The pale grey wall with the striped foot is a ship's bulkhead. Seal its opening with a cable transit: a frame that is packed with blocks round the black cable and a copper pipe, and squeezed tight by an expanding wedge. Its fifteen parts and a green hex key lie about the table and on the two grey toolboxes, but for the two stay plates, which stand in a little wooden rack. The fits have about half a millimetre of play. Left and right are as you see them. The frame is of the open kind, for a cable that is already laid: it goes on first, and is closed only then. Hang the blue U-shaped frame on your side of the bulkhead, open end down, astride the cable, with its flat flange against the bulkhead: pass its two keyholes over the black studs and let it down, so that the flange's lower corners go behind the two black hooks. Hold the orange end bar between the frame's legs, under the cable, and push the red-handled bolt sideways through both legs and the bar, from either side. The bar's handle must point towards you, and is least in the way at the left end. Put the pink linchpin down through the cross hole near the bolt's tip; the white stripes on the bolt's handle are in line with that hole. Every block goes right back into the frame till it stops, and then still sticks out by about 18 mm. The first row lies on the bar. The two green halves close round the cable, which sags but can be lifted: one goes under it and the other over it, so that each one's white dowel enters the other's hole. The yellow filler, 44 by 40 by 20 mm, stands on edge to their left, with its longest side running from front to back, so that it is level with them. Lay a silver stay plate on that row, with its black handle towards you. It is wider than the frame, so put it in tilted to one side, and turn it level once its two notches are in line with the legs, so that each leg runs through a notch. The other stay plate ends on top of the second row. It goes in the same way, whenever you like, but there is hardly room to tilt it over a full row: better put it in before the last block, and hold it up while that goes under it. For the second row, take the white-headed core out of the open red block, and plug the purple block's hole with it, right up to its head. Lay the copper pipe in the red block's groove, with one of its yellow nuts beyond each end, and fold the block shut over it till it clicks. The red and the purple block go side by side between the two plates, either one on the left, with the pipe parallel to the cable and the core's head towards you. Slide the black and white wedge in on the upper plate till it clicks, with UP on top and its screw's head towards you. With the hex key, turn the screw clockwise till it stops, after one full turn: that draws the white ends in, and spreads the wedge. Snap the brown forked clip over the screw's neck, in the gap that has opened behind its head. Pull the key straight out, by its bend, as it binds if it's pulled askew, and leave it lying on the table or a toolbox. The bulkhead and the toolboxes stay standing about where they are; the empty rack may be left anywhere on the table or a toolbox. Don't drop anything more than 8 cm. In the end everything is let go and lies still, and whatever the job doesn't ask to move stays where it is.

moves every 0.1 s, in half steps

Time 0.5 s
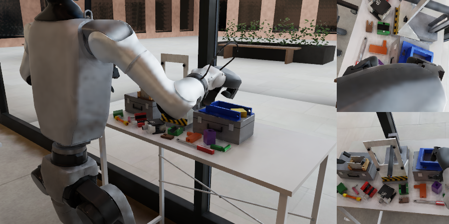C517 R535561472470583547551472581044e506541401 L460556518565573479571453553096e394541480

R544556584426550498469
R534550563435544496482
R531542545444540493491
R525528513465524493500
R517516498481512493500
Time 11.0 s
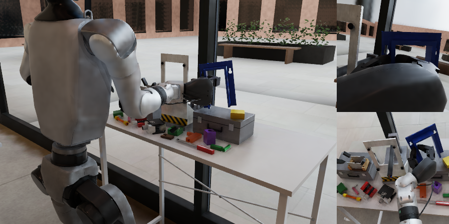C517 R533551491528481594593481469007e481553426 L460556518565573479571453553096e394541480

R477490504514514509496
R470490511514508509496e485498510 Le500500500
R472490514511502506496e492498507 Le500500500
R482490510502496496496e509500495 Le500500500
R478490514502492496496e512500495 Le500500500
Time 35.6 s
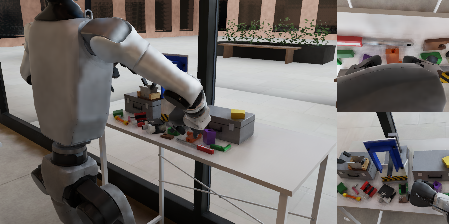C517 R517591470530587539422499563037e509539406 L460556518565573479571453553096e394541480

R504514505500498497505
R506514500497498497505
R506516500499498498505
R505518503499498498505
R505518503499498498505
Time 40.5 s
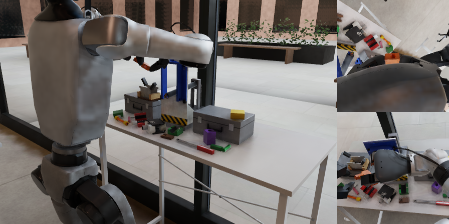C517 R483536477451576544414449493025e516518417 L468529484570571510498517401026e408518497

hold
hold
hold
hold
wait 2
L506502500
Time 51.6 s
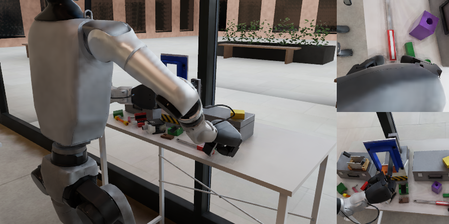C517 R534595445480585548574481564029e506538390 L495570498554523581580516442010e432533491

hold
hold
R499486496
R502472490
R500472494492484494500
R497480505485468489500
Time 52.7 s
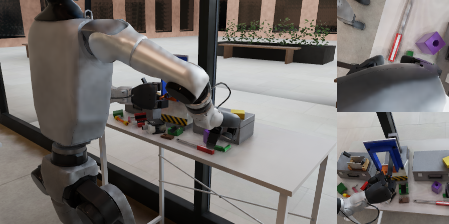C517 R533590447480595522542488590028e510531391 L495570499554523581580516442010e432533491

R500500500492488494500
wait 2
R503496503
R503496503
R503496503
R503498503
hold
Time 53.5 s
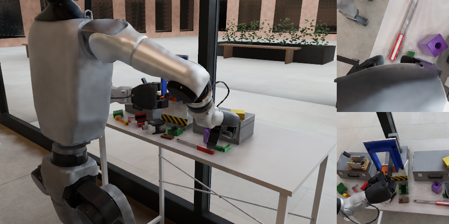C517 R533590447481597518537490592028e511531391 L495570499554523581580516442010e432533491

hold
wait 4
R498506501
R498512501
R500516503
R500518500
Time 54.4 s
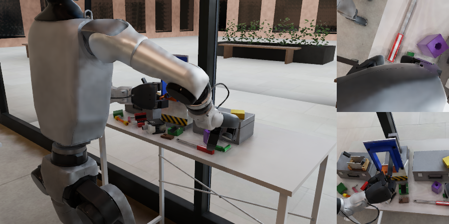C517 R533591448481596518537490592028e511532392 L495570499554523581580516442010e432533491

R499514498
R499514498
R497516500
R496520501
R497520500
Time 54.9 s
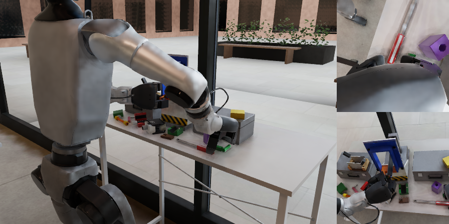C517 R533594448481596518537490592028e510534394 L495570499554523581580516442010e432533491

R497514500
R499508498
R499504498
R497504500
R497504500
R497504500
R497504500
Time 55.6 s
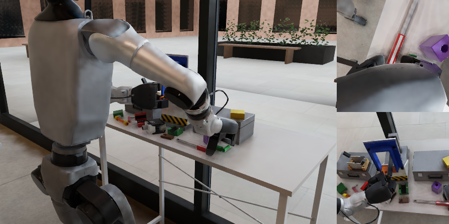C517 R533595448481596518536490593028e510535394 L495570499554523581580516442010e432533491

R497504500
R496504501
R496504501501500502473
R497504500501500502473
R497504500501500502479
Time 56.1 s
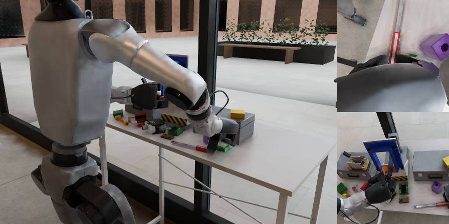C517 R533596448481596519537489592013e510535394 L495570499554523581580516442010e432533491

R496502498500500500490
R496502498498502501490
R496502498498502501490
R497502497
hold
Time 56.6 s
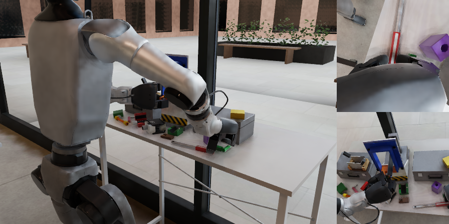C517 R533596448482596519537489592013e510535394 L495570499554523581580516442010e432533491

hold
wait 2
R497484497
R497464497
R513432531501502502490
R531410569503504503490
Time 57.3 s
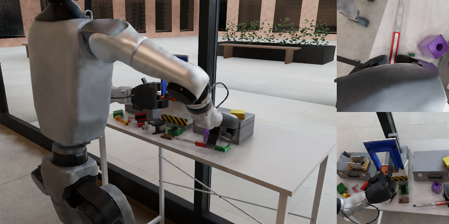C517 R533591448480597516538492592013e511532393 L495570499554523581580516442010e432533491

R544398597501508502490
R550398597498512501490
R546404592497516500490
R545410582495520497490
R517442559497516497490
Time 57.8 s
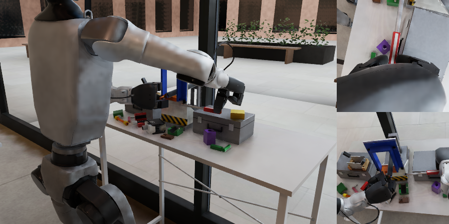C517 R541569470479597516544495589013e515526407 L495570499554523581580516442010e432533491

R493472541499510496490
R490490519500504494490
R496484517503500495490
R505482512505500493490
R505482512506498495490
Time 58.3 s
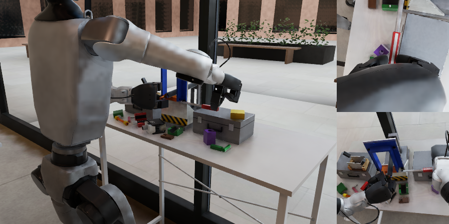C517 R539569472480597514548497588013e515526411 L495570499554523581580516442010e432533491

R506482513506498495490
R506482513506498495490
R508484509503500495490
R505490506
R503494503
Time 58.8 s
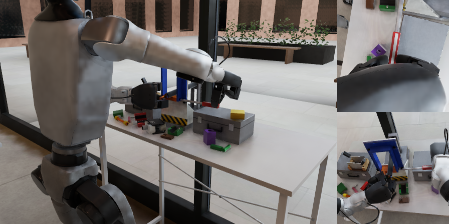C517 R540567474482597516547495588013e515526411 L495570499554523581580516442010e432533491

hold
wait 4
R498504501503500500490
R497506503
R492506507
R488504508
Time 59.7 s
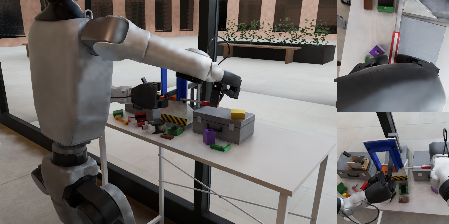C517 R539567475482597517547493588013e515526412 L495570499554523581580516442009e432533491

R487504506
R484502509
R482502510
R479502513
R482502513
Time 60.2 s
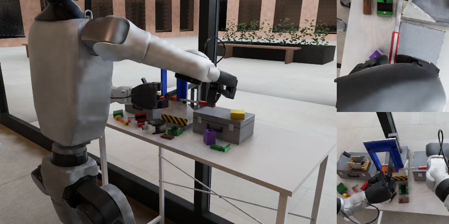C517 R537568477482597518548493587013e514527413 L495570499554523581580516442009e432533491

R484502512
R481502511
R478502514
R473502515501494502490
R469502519501492502490
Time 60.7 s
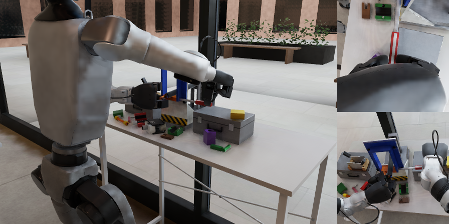C517 R534567479482597518548493587013e514527415 L495570499554522581580516442009e432533491

R478502511
R479502513
R481504511
R479502513
R478502514
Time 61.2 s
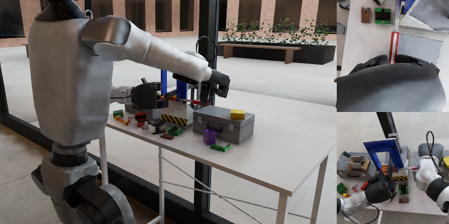C517 R532568480483597518549493587013e513528417 L495570499554522581580516442009e432533491

R476502515
R475500517501494502490
R472500519501492502490
R467500520501492502490
R467500520503492500490
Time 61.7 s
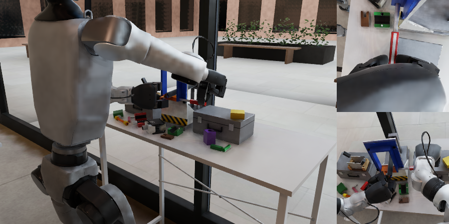C517 R530568482483597518550493587013e512528419 L495570499554522581580516442009e432533491

R467498520503492500490
R475500517
R481500514
R484500512
R488500508
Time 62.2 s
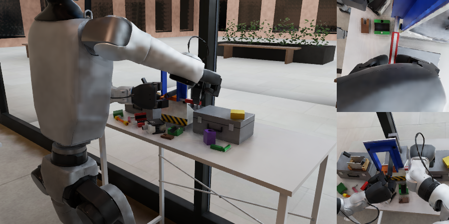C517 R526568485482597518549493587013e512529421 L495570499554522581580516442009e432533491

R491500505
R491500505
R491500505
R491500505
R493500504
R494500502
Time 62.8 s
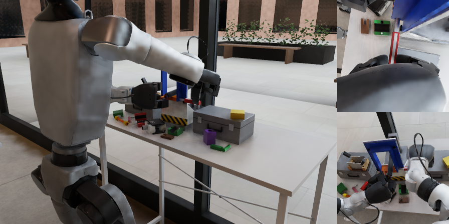C517 R526568485483597518548492587013e511529421 L495570499554522581580516442009e432533491

R497498503
R498500501
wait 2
R500500503
R500498506
R500500506
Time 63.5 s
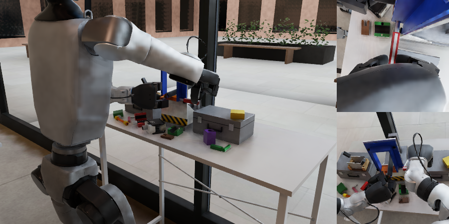C517 R525568486482597518547493588013e511529422 L495570499554522581580516442009e432533491

R498502504
R497502503
R496504501
R496502501
R494500500
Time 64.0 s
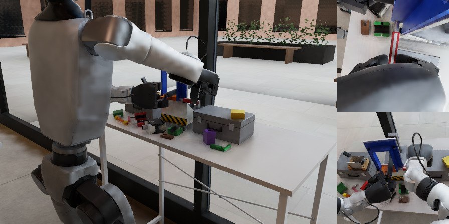C517 R525568486483597518547492588013e511529422 L495570499554522581580516442009e432533491

R493498501
R491498502
R491498505
R492496507
R494498508
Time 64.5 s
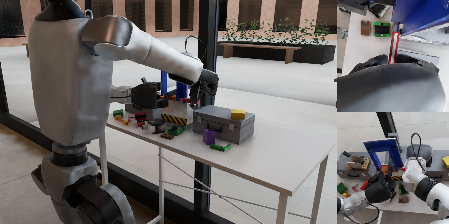C517 R524568486483597518548492587013e511529422 L495570499554522581580516442009e432533491

R495500510
R495502510
R498502507
R498502504
R498504501
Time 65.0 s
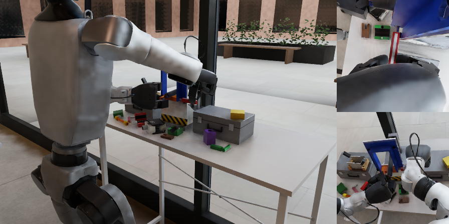C517 R523568487482597517547493588013e511529423 L495570499554523581580516442009e432533491

R498500501
hold
hold
R497500503
R495500504
R495500504
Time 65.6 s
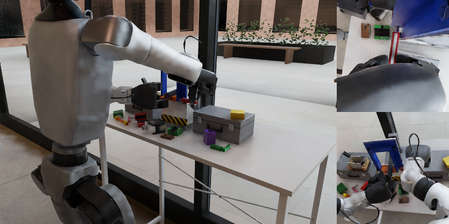C517 R523568487482597517548493588013e510529424 L495570499554523581580516442009e432533491

R500500500500500500490
hold
hold
R497500503
R494500502
R494500502
R495500504
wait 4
R500498503
R500500503
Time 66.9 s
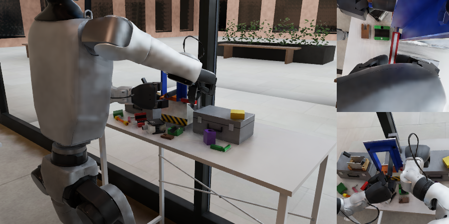C517 R523568487482597517548493588013e510529424 L495570499554523581580516442009e432533491

R500502503
R500502500
R499504498
R497502497
R497500497
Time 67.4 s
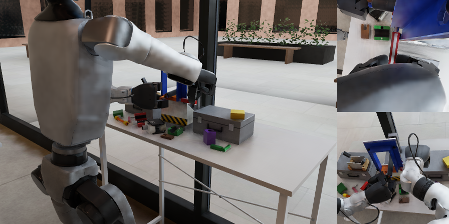C517 R523568487482597517548493588013e510529424 L495570499554523581580516442009e432533491

R496500498
R496498498
R499498498
R498498501
R500500503
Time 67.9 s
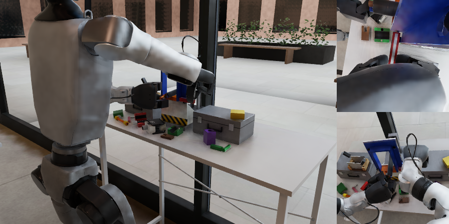C517 R522567488482597518547493588013e510529424 L495570499554522581580516442009e432533491

R501502504
R503502503
R501504502
R500504500
R500504497
R503502497
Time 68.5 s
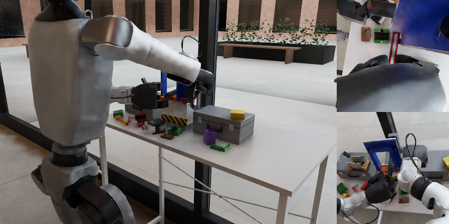C517 R521568488482597517547493588013e510529425 L495570499554523581580516442009e432533491

R503500497
hold
R499500498
hold
hold
R500500500
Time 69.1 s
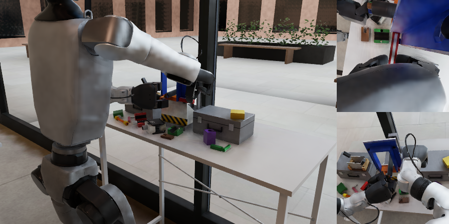C517 R521568488482597517548493588013e510529425 L495570499554523581580516442009e432533491

hold
hold
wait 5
R500500500500500500540 L500500500499498498521
R500500500500500500540 L500500500499498498521
R500500500500500500540 L500500500499498498516
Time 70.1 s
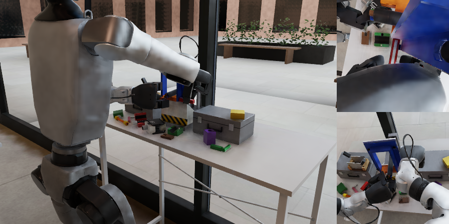C517 R519568489481597518545493589032e509530426 L496570498554523581580515442016e432533490

R512500492499504498528 L497502503500498500511
R512500492499504498520 L497502503500498500508
R509502495500504500514 L498502501500500500507
R503502497498502501510 L498502501500500500506
R502502499498502501508 L498502501500500500505
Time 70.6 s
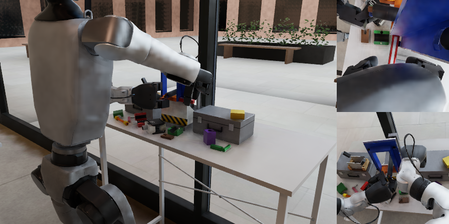C517 R520567489482597518546492588049e510530425 L495570498554522581580516442021e432533490

R502502499498502501507 L498502501500500500505
R502502499500500500506 L500500500500500500505
R500500500500500500506 L500500500500500500505
R502484499500500500505 L491494487
R503468495500500500505 L485488473
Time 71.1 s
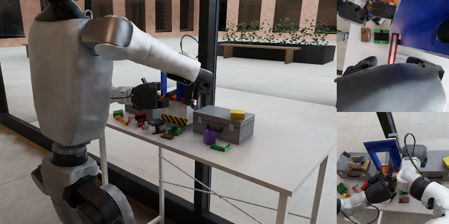C517 R521566488483597518547493588051e510529424 L494569498553522582581516444021e432533491

R492468473505486485505 L481484472496500498500
R479478452511474470505 L482482476492498494500
R462494438513458448505 L476480494487492488500e501486507
R443504438514448440505 L474476504483490483500e498486507
R437516452510440441505 L451478526471476475500
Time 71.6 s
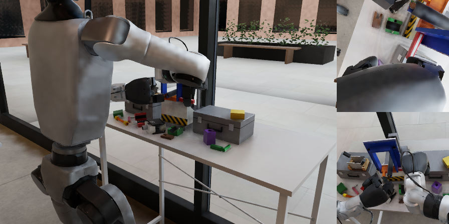C517 R517564477507597522521477595051e514528413 L489565497550525583585504448021e430531492

R439522466504436444505 L432480546460464469500
R445532482496430450505 L415488564455452460500
R451538487492426454505 L410494570455448457500
R462546496487424458505 L404504576458442457500e422536483
R469554501484424461505 L400506580460436460500e417534477
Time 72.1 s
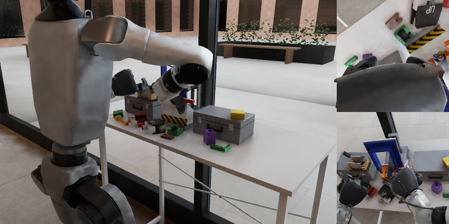C517 R507569475528591531463481591051e515525411 L469566511524543587595470489022e416535491

R475562511483424465505 L395502578463434461500
R479568516484422469505 L397496577469434461500
R487576522485422471505 L386498570471434461500
R495580525485422471505 L379498563476432460500
R501572523485432473505 L372494554479434460500e436516455
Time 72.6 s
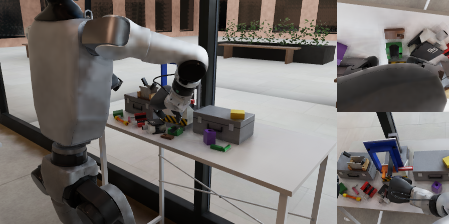C517 R502582482527587541415501553051e513525420 L442568526493562579574451545022e401540484

R509562519486444478505 L371490546483436459500e439514452
R514538507490470485505 L368482541489438460500
R514520498493488492505 L371478535493440458500
R513506494497500497505 L368478525494442460500
R507504496497502500505 L365478519496442461500
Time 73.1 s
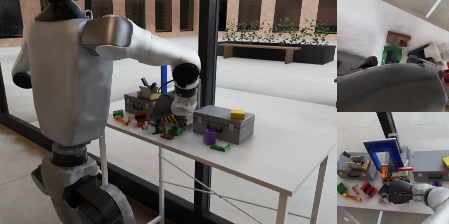C517 R503588484526587543407510536051e510528427 L411568533476574563528443577022e390542474

R506504498497502500505 L363476513498444462500
R506504498497502500505 L362476509500444463500
R503502497500502500505 L378476506501452467500
R502500499501502502505 L395476504502458472500
R500500500501502502505 L435486501502476485500e491502484
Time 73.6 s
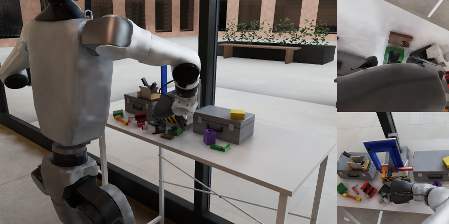C517 R504588483526587542407511536051e510528427 L385565534474582551483444581022e384541468

R500500500500500500505 L469490501503490495500e498504489
R499502498500500500505 L493490501
R499502498500500500505 L497488503502502506500
R500500500500500500505 L497492500
R500500500500500500505 L498492501
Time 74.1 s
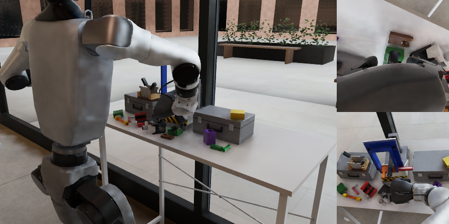C517 R504588483526587542407511536051e510528426 L383564534473582550479444580022e384541467

R499500498498500501505 L498494501
R500500500500500500505 L501494502
R500502500500500500505
R500500500500500500505
R500500500500500500505
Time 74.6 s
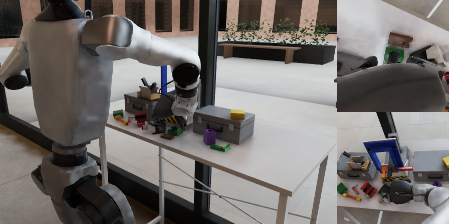C517 R504589483526587542407510536051e510528426 L383564534473582551481443580022e384541467

R498498501500500500505
R501498502500500500505
R503504503500500500505
R504510505500500500505
R505514506500500500505
R507516505500500500505
R505512503500500500505
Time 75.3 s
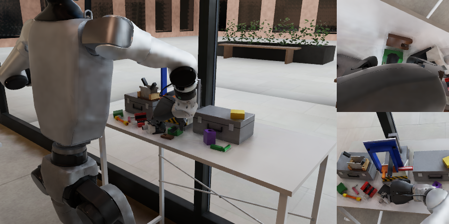C517 R504591484526587542407510535051e508531428 L383564534473582551481444580022e384541467

R505514503500500500505
R505514503500500500505
R505516506500500500505
R508516503499502498505
R507514502499502498505
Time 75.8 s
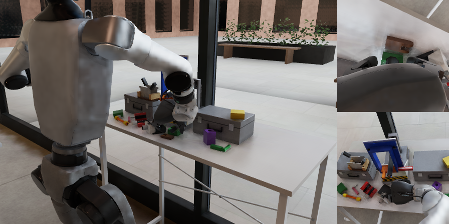C517 R504594485525587543407510535051e505534429 L383564534473582551481444580022e384541467

R506508500499502498505
R504504499498500501505
R502502499498500501505
R502502499498500501505
R502502499500500500505
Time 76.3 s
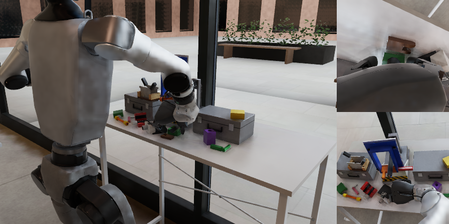C517 R505594485525587542407510535051e504535430 L383564534473582551481444580022e384541467

R502502499500500500460
R500502500500500500460
R500500500500500500460
R500500500500500500464
R500500497500500500464
